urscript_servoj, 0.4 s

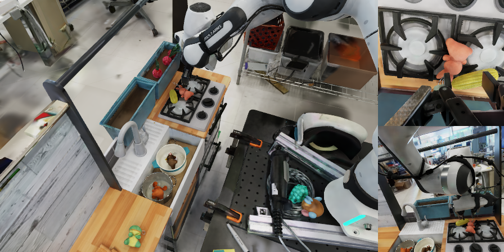R joints -42 59 16 -87 -19 152 -29, 638 -333 236, 15 -1 -99, -17 98 -3, 46. Camera 286 422 1017, 25 -55 -80, -91 -41 0
servoj([-0.7384, 1.0276, 0.2751, -1.5173, -0.3248, 2.6471, -0.5118])
rq_move(123)

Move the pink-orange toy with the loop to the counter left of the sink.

servoj([-0.7534, 1.0725, 0.2951, -1.4624, -0.3175, 2.6484, -0.5330])
rq_move(124)
